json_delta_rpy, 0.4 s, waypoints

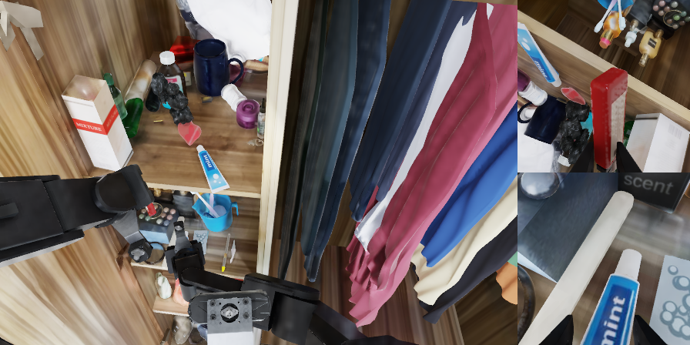R 491 152 17, 72 22 -66, 26 -96 -4, 39. L 344 158 481, 72 -17 -67, -17 90 -40, 14. Camera -70 -10 983, 66 -6 -75, -6 -100 3

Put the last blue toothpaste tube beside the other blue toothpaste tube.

{"right": {"position": {"x": -0.1, "y": -2.0, "z": 0.0}, "rotation": {"roll": -0.3, "pitch": -0.6, "yaw": -0.4}, "grip": 0.26}, "left": {"position": {"x": 0.6, "y": -0.3, "z": -0.1}, "rotation": {"roll": 0.0, "pitch": -0.1, "yaw": 0.0}, "grip": 0.00}}
